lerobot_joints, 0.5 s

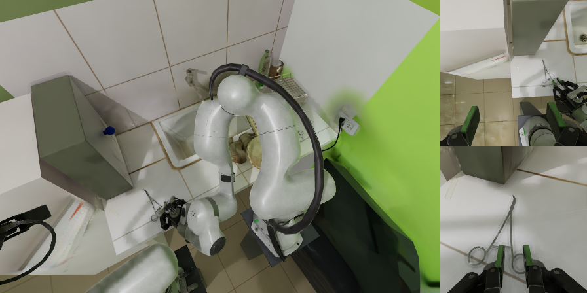R joints -12 58 66 -161 -149 89 138, 251 129 30, 77 36 -53, 43 -90 2, 29. L joints 8 -84 15 -150 8 96 17, 203 360 487, 50 0 -86, 0 -100 0, 91. Camera -81 39 961, 45 -25 -86, -48 -88 0
{"right_j1.pos": -11.9, "right_j2.pos": 57.9, "right_j3.pos": 65.5, "right_j4.pos": -160.8, "right_j5.pos": -148.6, "right_j6.pos": 89.4, "right_j7.pos": 138.0, "right_grip.pos": 31, "left_j1.pos": 8.1, "left_j2.pos": -84.0, "left_j3.pos": 14.8, "left_j4.pos": -149.5, "left_j5.pos": 8.2, "left_j6.pos": 95.7, "left_j7.pos": 16.8, "left_grip.pos": 100}

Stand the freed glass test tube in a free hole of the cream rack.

{"right_j1.pos": -7.6, "right_j2.pos": 57.9, "right_j3.pos": 67.3, "right_j4.pos": -147.7, "right_j5.pos": -145.9, "right_j6.pos": 99.5, "right_j7.pos": 130.0, "right_grip.pos": 30, "left_j1.pos": 8.1, "left_j2.pos": -84.0, "left_j3.pos": 14.8, "left_j4.pos": -149.5, "left_j5.pos": 8.2, "left_j6.pos": 95.7, "left_j7.pos": 16.8, "left_grip.pos": 100}
